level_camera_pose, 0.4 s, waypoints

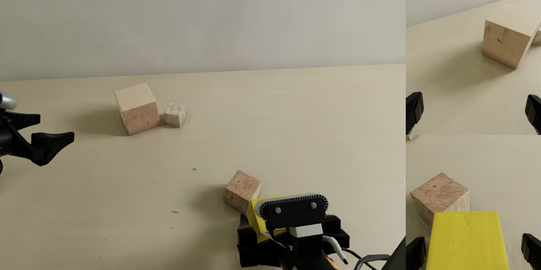R 114 441 211, -10 57 82, 99 -2 13, 99. L -318 391 386, 45 49 75, 86 0 -51, 99. Camera 482, -1 73 68, 100 2 0
R529610303490557582599498513099 L420598346545549575586500449099

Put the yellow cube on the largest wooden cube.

R527611303488556582599500514099 L420598346544549575586501449100
